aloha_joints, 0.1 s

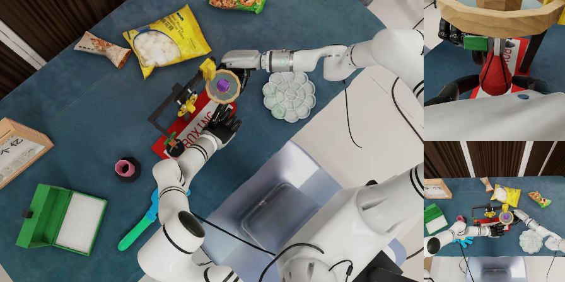R joints 57 -90 -9 -53 -86 53 61, 463 -98 103, -27 83 -48, 94 34 6, 43, tips 0 96 124, -12 134 148, -18 69 92, -34 75 80, -51 77 69. L joints -87 -95 12 -56 119 36 140, 435 -85 152, 49 -81 34, 7 -35 -93, 22, tips -2 98 116, 17 121 145, 20 69 88, 37 74 78, 53 77 69. Camera 256 158 1052, 13 -14 -98, -69 -73 1
[-1.515, -1.666, 0.212, -0.969, 2.077, 0.636, 2.440, 0.21, -0.002, 0.098, 0.116, 0.017, 0.121, 0.145, 0.020, 0.069, 0.088, 0.037, 0.074, 0.078, 0.053, 0.077, 0.069, 0.992, -1.568, -0.149, -0.933, -1.502, 0.920, 1.058, 0.41, 0.000, 0.096, 0.124, -0.012, 0.134, 0.148, -0.018, 0.069, 0.092, -0.034, 0.075, 0.080, -0.051, 0.077, 0.069]

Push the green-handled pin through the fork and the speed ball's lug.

[-1.486, -1.653, 0.196, -1.012, 2.067, 0.622, 2.497, 0.29, -0.002, 0.099, 0.116, 0.017, 0.120, 0.145, 0.020, 0.069, 0.088, 0.037, 0.074, 0.078, 0.053, 0.077, 0.069, 0.992, -1.568, -0.149, -0.932, -1.502, 0.920, 1.058, 0.00, 0.000, 0.096, 0.124, -0.012, 0.134, 0.148, -0.018, 0.069, 0.092, -0.034, 0.075, 0.080, -0.051, 0.077, 0.069]
